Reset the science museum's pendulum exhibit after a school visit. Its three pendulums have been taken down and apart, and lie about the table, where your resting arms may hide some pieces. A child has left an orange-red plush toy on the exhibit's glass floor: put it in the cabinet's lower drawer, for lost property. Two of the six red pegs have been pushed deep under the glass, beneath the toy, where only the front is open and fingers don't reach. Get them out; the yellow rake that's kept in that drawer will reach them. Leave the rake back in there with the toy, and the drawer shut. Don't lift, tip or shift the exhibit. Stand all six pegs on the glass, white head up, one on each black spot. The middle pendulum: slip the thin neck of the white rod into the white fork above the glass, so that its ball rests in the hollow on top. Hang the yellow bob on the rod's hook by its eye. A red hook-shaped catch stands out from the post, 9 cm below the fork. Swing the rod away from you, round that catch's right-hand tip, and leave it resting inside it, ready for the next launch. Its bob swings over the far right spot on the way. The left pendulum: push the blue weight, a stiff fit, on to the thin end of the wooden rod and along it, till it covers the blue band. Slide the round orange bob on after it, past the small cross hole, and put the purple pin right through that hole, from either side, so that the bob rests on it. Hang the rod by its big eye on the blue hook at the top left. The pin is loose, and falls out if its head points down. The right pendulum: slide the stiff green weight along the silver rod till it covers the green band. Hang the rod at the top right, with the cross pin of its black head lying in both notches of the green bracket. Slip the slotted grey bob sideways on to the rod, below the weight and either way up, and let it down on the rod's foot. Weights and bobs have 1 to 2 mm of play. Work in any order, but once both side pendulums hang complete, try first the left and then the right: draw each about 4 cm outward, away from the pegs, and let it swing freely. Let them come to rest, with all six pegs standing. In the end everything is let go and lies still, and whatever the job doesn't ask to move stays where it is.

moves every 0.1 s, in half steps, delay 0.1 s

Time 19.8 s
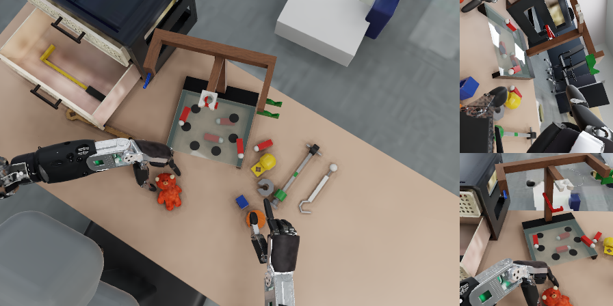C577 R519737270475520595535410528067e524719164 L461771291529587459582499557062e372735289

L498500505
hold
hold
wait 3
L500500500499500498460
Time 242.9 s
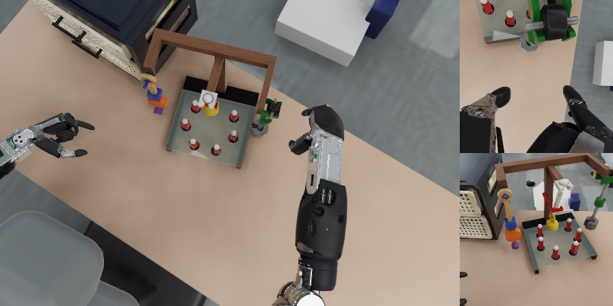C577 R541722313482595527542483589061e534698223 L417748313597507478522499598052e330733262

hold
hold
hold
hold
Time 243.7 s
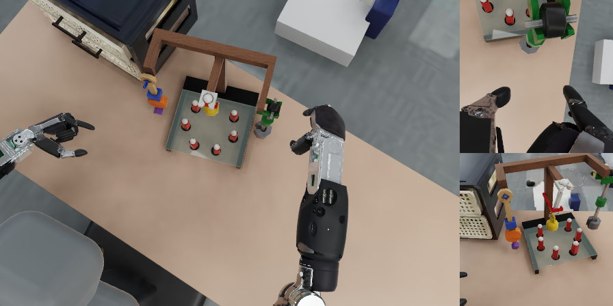C577 R541722312483595526542483589061e534697223 L417748313597507478522499598052e330733262

hold
hold
hold
hold
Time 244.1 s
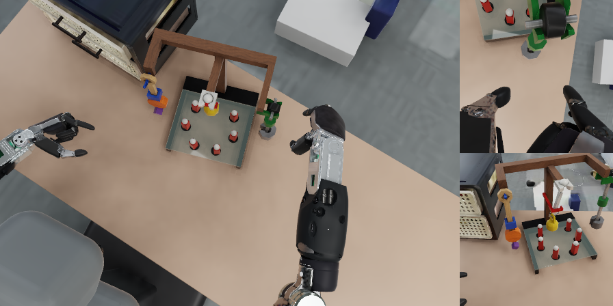C577 R541722312483595526542483589061e534697223 L417748313597507478522499598052e330733262

hold
hold
hold
hold
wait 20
done
